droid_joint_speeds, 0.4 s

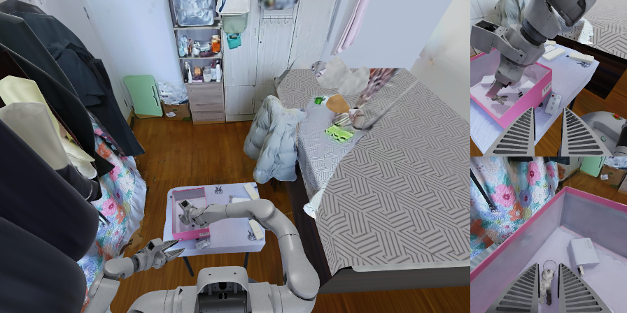R joints 31 0 -114 -77 115 -16 -34, 552 255 47, 47 44 -77, 68 -73 0, 31. L joints 112 37 -48 -149 -30 38 -47, 315 229 162, 52 -56 -64, -73 -68 0, 45. Camera -120 -16 1281, 68 -4 -73, -4 -100 1

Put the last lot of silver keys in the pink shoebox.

[0.30, -0.45, 0.30, -0.53, 0.35, -0.22, -0.40, 0.67, 0.00, 0.00, 0.00, 0.00, 0.00, 0.00, 0.00, 0.62]
